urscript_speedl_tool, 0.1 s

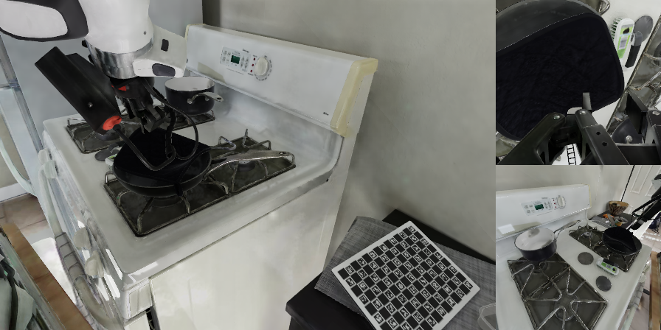R -204 234 534, -17 83 53, -72 -47 51, 40. Camera 409, 2 53 85, 100 -4 0

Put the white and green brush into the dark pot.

speedl(in_tool([-0.003, 0.104, 0.069, 0.47, 0.14, -0.09]), a=5)
rq_move(139)
